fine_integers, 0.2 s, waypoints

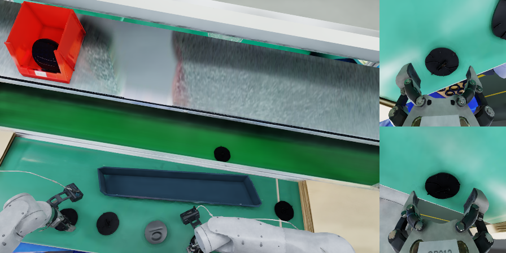R 252 -129 21, 0 0 -100, 51 -86 0, 115. L 297 406 21, 14 -11 -98, -60 -80 0, 114. Camera 148 24 1016, 54 -6 -84, 7 -99 11
25156,-12915,2078,-30287,-8284,-40,11501,29653,40648,2146,29130,-9790,2555,11438

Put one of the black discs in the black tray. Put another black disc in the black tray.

24931,-12941,1376,-30278,-8260,46,11030,29523,40741,1465,29149,-9782,2449,11003
